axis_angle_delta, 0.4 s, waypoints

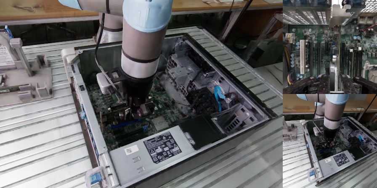R 458 -97 84, 0 1 -100, -100 -2 0, 16. Camera 701 -243 490, -55 37 -75, 42 90 14

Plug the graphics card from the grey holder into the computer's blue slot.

position: 0.0 -0.9 -0.2; rotation: -0.07 0.86 -0.51 0.1; gripper: 0.0
